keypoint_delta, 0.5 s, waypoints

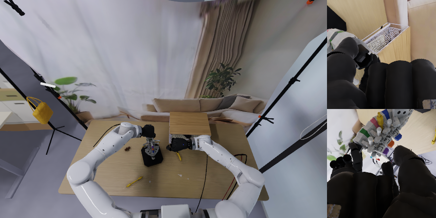R 61 959 506, -55 83 -1, 83 55 -8, 17, tips 5 -132 204, 13 -150 195, -20 -127 106, -7 -125 94, 13 -116 90. L -93 948 612, -11 94 34, 95 -1 31, 29, tips -18 133 207, 1 167 201, -19 130 105, -5 128 94, 12 123 87. Camera 1270, 1 74 67, 100 -1 0

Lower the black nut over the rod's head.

R500500500496498500504503500t501500500i500500500 L502503502481502495509502498t499500500i500501500
